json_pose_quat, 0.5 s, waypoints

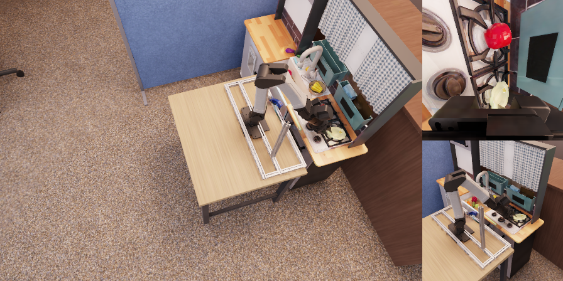R 326 -195 198, 70 -6 -71, 71 -11 70, 22. Camera -442 -696 1454, 13 44 -89, 96 -29 0
{"arm": {"position": [0.326, -0.195, 0.198], "rotation": [0.271, 0.697, 0.609, 0.264], "gripper": 0.022}}

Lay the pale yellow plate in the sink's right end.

{"arm": {"position": [0.345, -0.201, 0.179], "rotation": [0.275, 0.702, 0.604, 0.258], "gripper": 0.021}}
